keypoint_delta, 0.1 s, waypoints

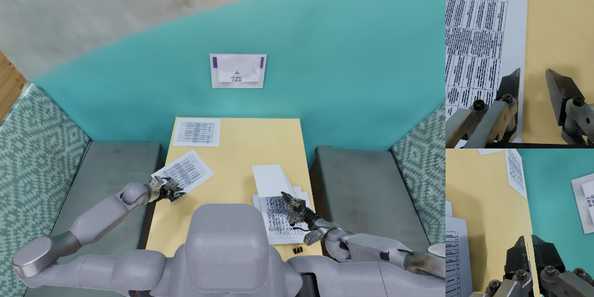R 243 1007 439, -51 32 80, 0 -93 37, 9. L -217 1134 511, 50 76 40, 64 -1 -77, 25. Camera 1198, -2 83 56, 100 2 0

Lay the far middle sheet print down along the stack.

R503541445502495502502510496 L491507503499505492495504500
